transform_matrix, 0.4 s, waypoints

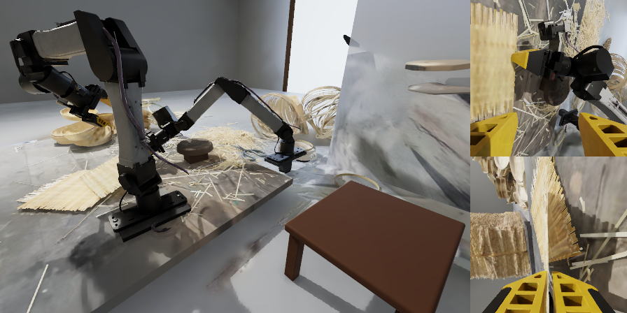R 312 239 144, -7 93 -36, 3 -36 -93, 3. L 269 312 314, 30 -68 -67, 27 -61 74, 52. Camera -520 437 458, 70 -59 -40, -65 -76 0
right matrix: 0.997 0.029 -0.073 0.312 0.078 -0.363 0.928 0.239 0.001 -0.931 -0.364 0.144; gripper: 0.003
left matrix: 0.916 0.267 0.300 0.269 0.402 -0.613 -0.680 0.312 0.002 0.744 -0.669 0.314; gripper: 0.052

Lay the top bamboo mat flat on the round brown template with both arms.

right matrix: 0.993 0.042 -0.113 0.316 0.120 -0.283 0.952 0.190 0.008 -0.958 -0.286 0.223; gripper: 0.000
left matrix: 0.916 0.267 0.301 0.270 0.402 -0.611 -0.682 0.313 0.002 0.745 -0.667 0.315
